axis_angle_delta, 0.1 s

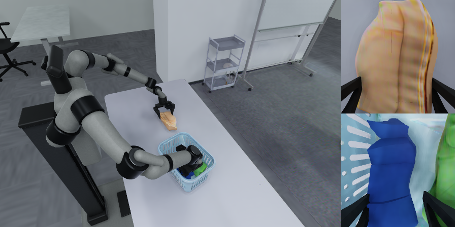R 424 -252 67, -21 16 -96, 94 31 -15, 68. L 471 187 58, 3 -44 -90, -100 -9 1, 90. Camera 151 -717 974, 27 68 -68, 93 -36 1

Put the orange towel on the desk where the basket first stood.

right position: 1.6 -1.5 6.3; rotation: -0.42 -0.77 -0.48 1.2; gripper: 6.8
left position: 0.4 3.1 5.3; rotation: 0.46 -0.51 0.72 1.4; gripper: 9.0
